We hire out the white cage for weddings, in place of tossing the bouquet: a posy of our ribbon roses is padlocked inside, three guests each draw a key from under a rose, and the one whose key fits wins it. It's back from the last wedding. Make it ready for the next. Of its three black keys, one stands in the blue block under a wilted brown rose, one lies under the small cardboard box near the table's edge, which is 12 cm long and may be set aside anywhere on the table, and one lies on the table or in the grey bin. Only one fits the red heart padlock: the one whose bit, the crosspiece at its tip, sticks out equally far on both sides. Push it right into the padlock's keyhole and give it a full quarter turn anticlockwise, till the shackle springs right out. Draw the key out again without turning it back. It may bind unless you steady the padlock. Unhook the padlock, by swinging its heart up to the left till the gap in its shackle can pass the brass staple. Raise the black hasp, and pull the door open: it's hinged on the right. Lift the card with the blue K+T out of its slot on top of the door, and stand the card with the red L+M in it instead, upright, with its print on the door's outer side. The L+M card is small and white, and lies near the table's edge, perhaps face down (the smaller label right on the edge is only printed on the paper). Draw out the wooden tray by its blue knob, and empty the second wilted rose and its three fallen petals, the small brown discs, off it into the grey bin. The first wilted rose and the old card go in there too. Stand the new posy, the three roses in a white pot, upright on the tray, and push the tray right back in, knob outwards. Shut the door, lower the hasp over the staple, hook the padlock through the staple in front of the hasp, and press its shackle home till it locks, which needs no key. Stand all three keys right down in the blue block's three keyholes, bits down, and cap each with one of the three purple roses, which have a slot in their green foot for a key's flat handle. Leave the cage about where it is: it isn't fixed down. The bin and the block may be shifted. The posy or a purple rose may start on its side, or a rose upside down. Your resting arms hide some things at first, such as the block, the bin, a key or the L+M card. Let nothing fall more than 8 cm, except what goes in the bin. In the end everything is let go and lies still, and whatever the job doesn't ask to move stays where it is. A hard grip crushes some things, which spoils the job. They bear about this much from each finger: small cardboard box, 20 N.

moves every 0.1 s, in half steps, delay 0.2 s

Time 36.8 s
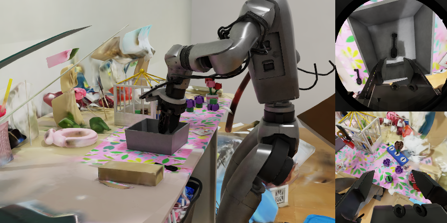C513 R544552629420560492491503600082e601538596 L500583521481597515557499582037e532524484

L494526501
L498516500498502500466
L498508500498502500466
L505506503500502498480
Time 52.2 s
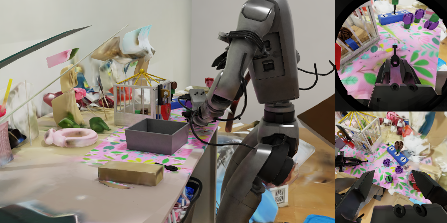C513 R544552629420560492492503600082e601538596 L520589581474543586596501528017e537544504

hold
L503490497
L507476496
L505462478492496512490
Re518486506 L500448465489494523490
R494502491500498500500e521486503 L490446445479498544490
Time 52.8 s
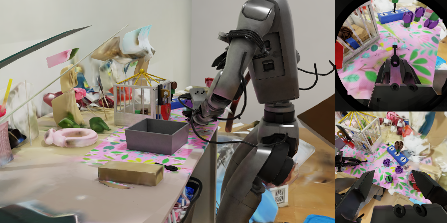C513 R544552629420560492492503600082e601538597 L521588579474546585596502529017e537543502

R484504475498494502500 L481450435472504556490
R464508449497488505495 L471448427467508563490
R455514428497484505495 L465444428467512565490
R443522410499476504492 L464442430468516567490
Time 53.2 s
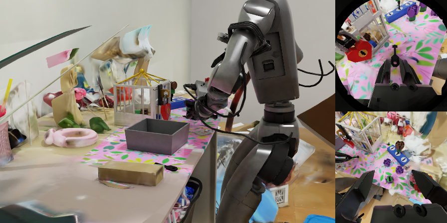C513 R543552628421560492491502600082e603536597 L519583570463551577593525528017e535537494

R435526402501474504494 L463440435470520566490
R431530395501468504490 L464444442470520566490
R428530391499466504493 L467446446472520566490
R429534393499464504489 L473454455472520566490
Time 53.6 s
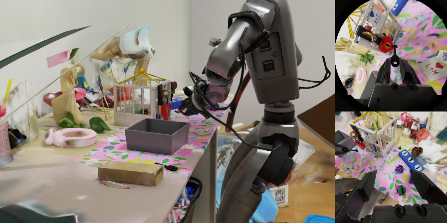C513 R533556613421558480478504597071e600539593 L510573554448550569574567508017e532526486

R431538393499462504492 L474458459470518568490
R433544392499458506487 L483466469470514568490
R433546392497454507491 L488474472466510569490e515512495
R437548403497452507486 L496484480467506565490e517530502
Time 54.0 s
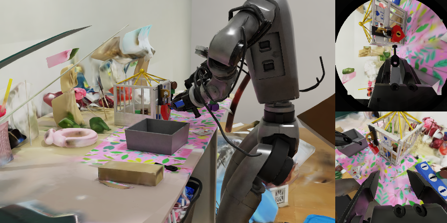C513 R521562596425555464458503591057e594542592 L505567545437541566544589486017e532520482

R444548414497452507491 L499490488467504561490
R459546435497458505489 L503496495471500552490
R471540453497462505493 L510504498475498543490
R485526471497472503494 L512506499482498529490
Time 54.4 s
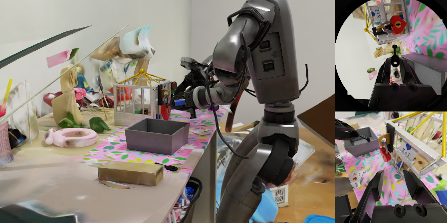C513 R509570581435552445436501577041e584545594 L504565542426529561510594468017e534525483

R491514479497480505500 L510504498486500520490
R497502486497488503500 L506502499492502510490
R495496489497494503500 L506500501
R495492489 L505498503
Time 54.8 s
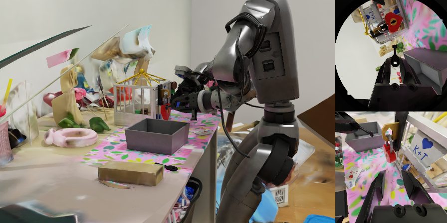C513 R507576578443551436426501567034e578545597 L505566542421523556495590457017e535531487

R493490489 L505498505
R493490489 L505498505
R495490489 L505498505
R493490489 L505498505
R493490489 L505498505
R493490489 L505498505
R493490489 L503498505
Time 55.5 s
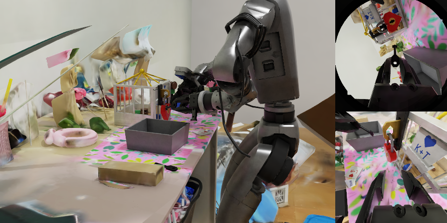C513 R507576578444551435425501566034e577545597 L505566541420522556494590456017e535531487

R493490489 L503500503
R496492491
R499496494
R499496496
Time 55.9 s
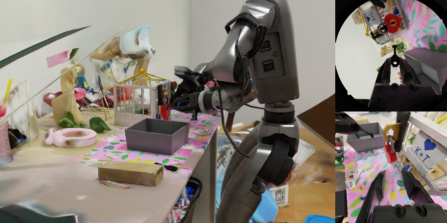C513 R507575577444551435425501566034e577545597 L506566542421522557494590457017e535531487

hold
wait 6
Re502490528
Re503480557
Re498468574
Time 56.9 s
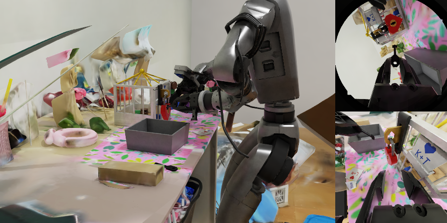C513 R506575576444550434424501565034e577544598 L506566542421522558493590457017e535531487

R501500494e492464572
R501500494e484458567
R501502496e477454563
R502502498e470450556
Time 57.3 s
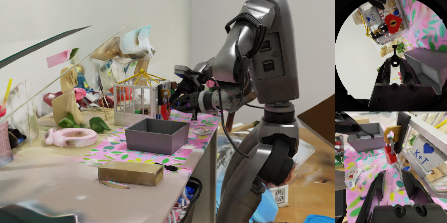C513 R506575577444551434424499565034e576539609 L506566542421522558493590457017e535531487

R502504500e469454544
R502504502
R503504503
R496500509
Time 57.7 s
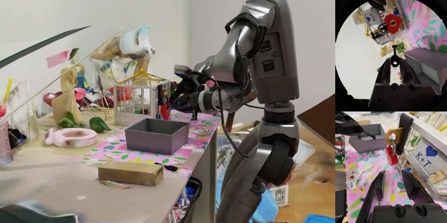C513 R507575576445550433423500564034e571532619 L506566542421522558493590457017e535531487

R493498514
R491498514
R491498514
R491498514
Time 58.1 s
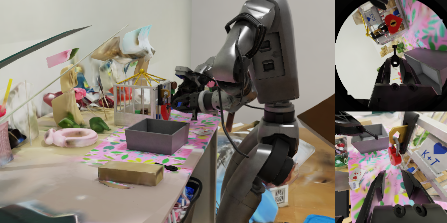C513 R508575575446550433423502564034e571531619 L506566542421522558493590457017e535531487

R491498514
R491496514
R491496514
R491496514
R491496514
R491496514
R492496512
R494498508
R495498505
R497500503
hold
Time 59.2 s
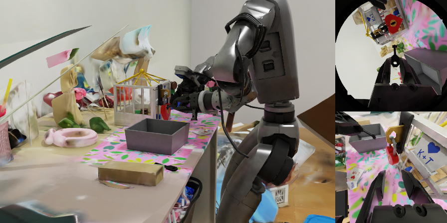C513 R507575576445550434424501565034e571530619 L506566542421522558493590457017e535531487

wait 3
R492498490
R487500478
R484502467
R485506462
R490506465502498498500
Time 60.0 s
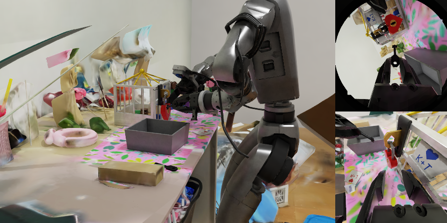C513 R504574574443549434424501565034e569531619 L506566542421522558493590457017e535531487

R495506470499498496500
R504506481487498487493
R509506486475500479493
R510502488471508470494
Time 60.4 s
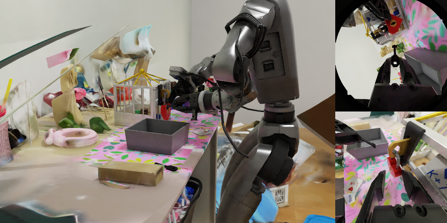C513 R502575569444549433424503565033e566533616 L506566542421522558493590457017e535531487

R507498486472516467500
R508498482475520469500
R507496478478522474500
R504496481483518481500
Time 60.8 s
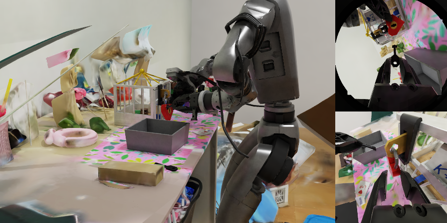C513 R503575567447548429430524568026e566534615 L506566542421522558493590457017e535531487

R505496485489512488500
R504496489492504494474
R504496491495500497474
R502498491496500499484
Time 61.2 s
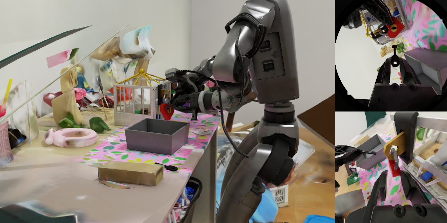C513 R504575565445547431441536572022e567535614 L506566542421522558493590457017e535531487

R503498493498498498484
R503498493498498498484
R505498493
R503498493
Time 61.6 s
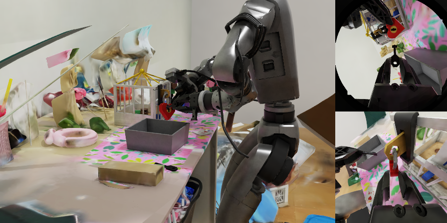C513 R504575565445547431441537572016e567535614 L506566542421522558493590457017e535531488

R503498495
R503498495
R503498493
R503498495
R503498493
R503498493
R503498495
R503498495
R503498495
R503498493
R503498495
R503498495498506498490 L504502509502500502490
R503498495500512498490 L509502521504502501490
R499494494500524498490 L510504528505504503490
R497494495502534498490 L510506528504504501490
R497492497501536496490 L503506524
R497492497502534498490 L498506517
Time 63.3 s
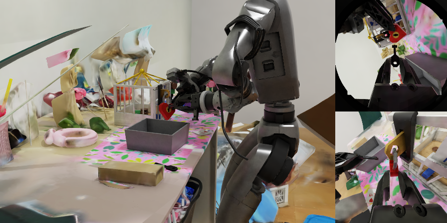C513 R504575565439548437449537578016e569536613 L507567546422520560492591460017e535534490

R498494498502524498490 L495504507e510506500
R498494498502516500490 Le513504495
R500496498502508500490 L498496500
R500496498 L496496501
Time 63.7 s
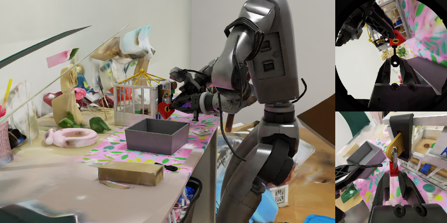C513 R503574564430550449464537586016e573539610 L507568549423520560492591460017e535536492

R500496498
R500496498
R500496498
R500496498
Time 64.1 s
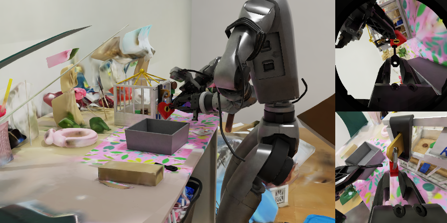C513 R503574564429551451466536587016e573539609 L507567549423519560492592461017e536536491

hold
hold
hold
L496506499500504498490
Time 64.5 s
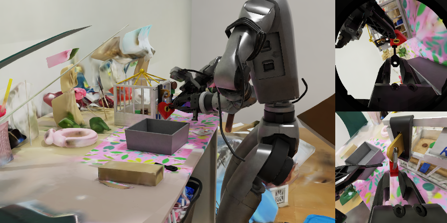C513 R503574564429551452467536587016e573539609 L507567549422519560492592461017e536536491

L492510500501510496490
L492512502503510493490
L493510506503506493490
L494504510
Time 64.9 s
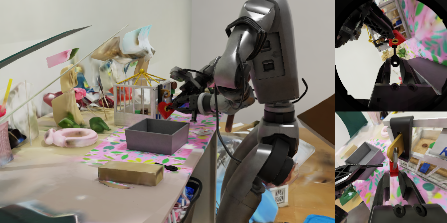C513 R503574564429551452467536587016e573539609 L506568549425520563492592461017e536535490

L494502508
L495502505
L497502505
L497500503
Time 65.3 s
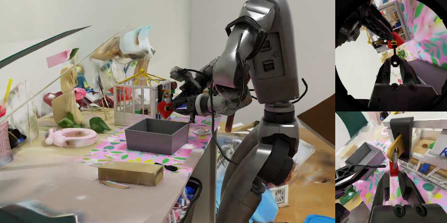C513 R503574564429551452467536587016e573539609 L506569550426521564493592461017e535534490

L497498503
L497498503
hold
hold
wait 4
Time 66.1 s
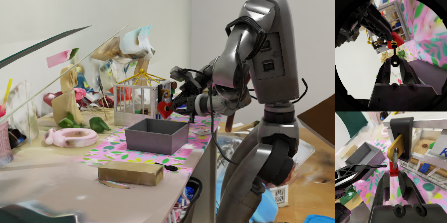C513 R503574564429551452467536587016e573539609 L506569550426521564493592461017e535534490

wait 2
L498500502
L499500504
L499500504
hold
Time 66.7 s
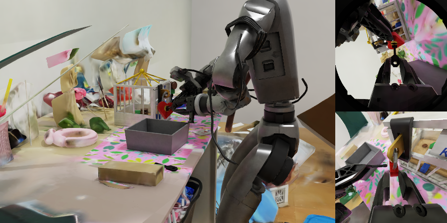C513 R503574564429551452467536587016e573539609 L505569550426521564493592462017e535534490

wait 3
L500500502
L501502504
L499502506
L499502506
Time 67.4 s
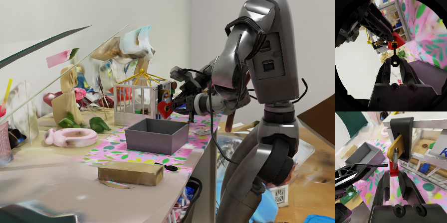C513 R503574564429551452467536587016e573539609 L505569551426521564493592462017e535535491

L501504504
L501504504
L499504506
L498506509
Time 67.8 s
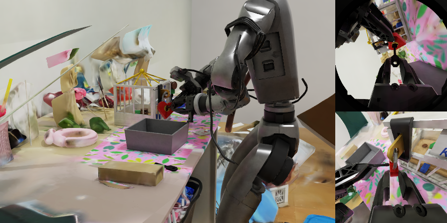C513 R503574564429551452467536587016e573539609 L505569551426520564493592462017e535535491

L498506509
L499506506
L501506506
R504502499 L501506504
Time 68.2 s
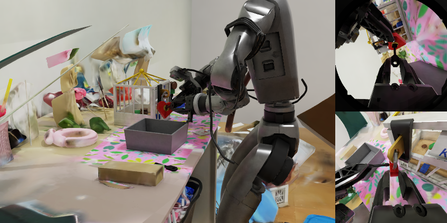C513 R503574565428550453468536588016e573539609 L504569552425520564492592462017e535535492

R504502499 L501506504
L501506504
L501506504
L501506504
L501506504
L501506504
L501506504
L501506504
L501506504
L502506502
L504504499
L504506499
L504506499
L506506499
L506508501
L508508500
L508508500
L506508501
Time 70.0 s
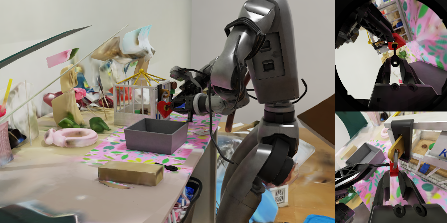C513 R503574565428550452467536587016e573539609 L504569552425519564492592462017e535535492

L507508503
L505508503
L503508505
L503508505
L501508506
L501508506
L501508506
L501508506
L501508504
L501508504
L501508504
L501508506
L501508506
L501508506
L501508504
L501508504
L501508504
L503508505
L504506501
L505504497
L508502492
L511500485
L511498483
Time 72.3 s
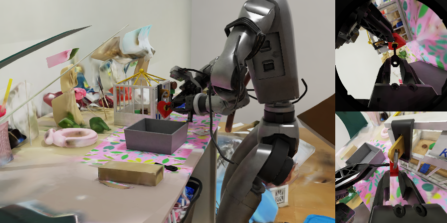C513 R503574565428551452467536587016e573539609 L505569552426520564492592462017e535535492

L509494486
R496496499 L506496492
R496496499 L505498497
R496498501 L504500499
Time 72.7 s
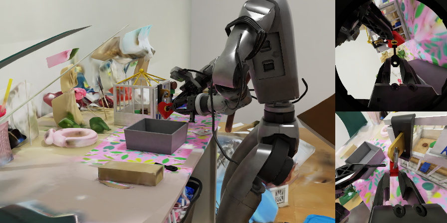C513 R504574565429551452467536587016e573539609 L506569550426521564493592461017e535534490

R496498501 L504500499
R496498501 L504500499
L504500499
L504500499
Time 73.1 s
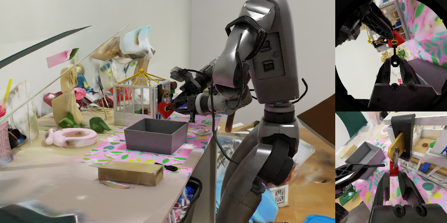C513 R503574565429551452467536587016e573539609 L506569550426521564493592461017e535534490

L504500499
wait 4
R500496498494502499490 L498498498495504497490
R501496496489502496490 L494494499492508494490
R501496496485504495490 L492492500488510492490
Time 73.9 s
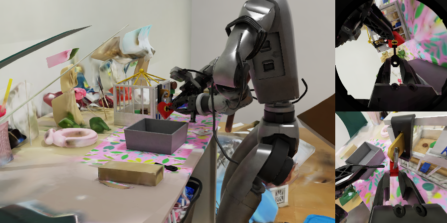C513 R503574565429551452467536587016e573539609 L506569549426521564493592461017e535533489

R503496495484504493490 L494492501488510490490
R502496498491502496490 L497496505492506492490
L497500507497504495490
L498504509
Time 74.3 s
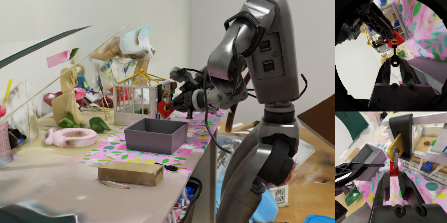C513 R503574564429550450470542585016e573540609 L505567549431528566494589456017e532529488

L496502509
L493502506
L493500504
L494500501
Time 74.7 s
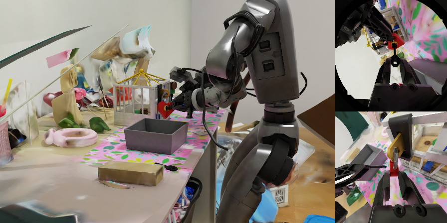C513 R503574564429550450470543585016e573540609 L505568550432530567495589455017e531529488

L494500501
L494500501
L494500501
L494500501
L494500499
L494500499
L494498499
L494498501
L494498501
